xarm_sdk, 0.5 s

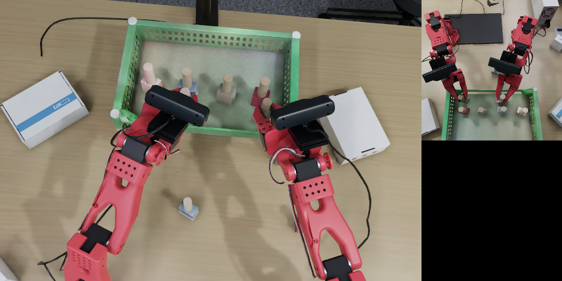R 317 -69 178, 79 29 -54, 38 -92 7, 15. L 325 49 193, 79 -33 -52, 42 90 7, 15. Camera 4 7 831, 36 1 -93, 6 -100 2
right.set_servo_cartesian([316.5, -69.3, 178.2, 172.8, -57.1, 28.4])
right.set_gripper_position(108)
left.set_servo_cartesian([324.6, 48.9, 193.3, 172.4, 58.2, 148.5])
left.set_gripper_position(112)

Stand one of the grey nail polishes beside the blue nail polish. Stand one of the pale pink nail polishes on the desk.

right.set_servo_cartesian([316.2, -69.9, 193.0, 173.0, -56.4, 28.2])
right.set_gripper_position(0)
left.set_servo_cartesian([322.6, 48.6, 207.9, 173.0, 56.3, 148.5])
left.set_gripper_position(0)
